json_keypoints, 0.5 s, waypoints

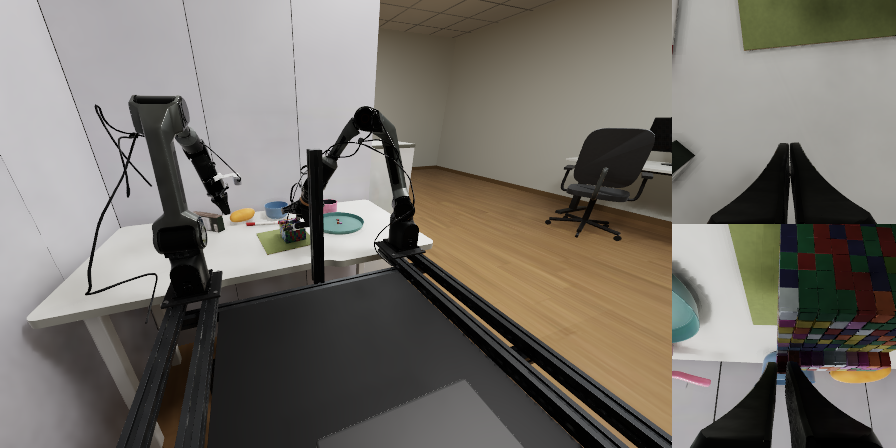R 296 -41 84, 71 8 -70, -12 99 0, 6. L 315 218 134, -1 -26 -97, -100 -5 2, 0. Camera -613 165 442, 85 -34 -39, -37 -93 0
{"right": {"points": [210.9, -51.6, 168.6, 297.2, -54.4, 84.3, 294.1, -28.5, 84.2]}, "left": {"points": [315.7, 248.6, 250.4, 304.9, 217.4, 134.7, 324.8, 218.4, 134.2]}}

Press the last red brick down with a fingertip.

{"right": {"points": [210.6, -51.6, 168.7, 297.9, -61.8, 84.5, 292.9, -21.0, 84.3]}, "left": {"points": [315.8, 248.6, 250.3, 304.9, 217.4, 134.6, 324.8, 218.5, 134.1]}}
